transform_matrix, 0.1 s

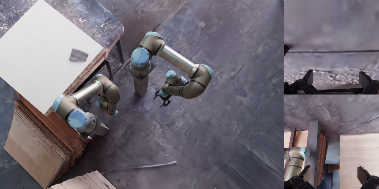R -240 -229 -417, 14 91 -39, -99 15 -1, 88. L 295 -6 -735, 54 0 -84, 1 100 0, 88. Camera -397 125 1797, 13 -14 -98, -73 -68 0
right matrix: -0.050 -0.989 0.138 -0.240 -0.384 0.147 0.912 -0.229 -0.922 -0.007 -0.387 -0.417; gripper: 0.088
left matrix: -0.840 0.010 0.542 0.295 0.010 1.000 -0.002 -0.006 -0.542 0.003 -0.840 -0.735; gripper: 0.088

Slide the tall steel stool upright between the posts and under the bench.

right matrix: -0.050 -0.989 0.138 -0.240 -0.384 0.146 0.912 -0.229 -0.922 -0.007 -0.387 -0.417
left matrix: -0.835 0.009 0.550 0.300 0.010 1.000 -0.001 -0.007 -0.550 0.005 -0.835 -0.734
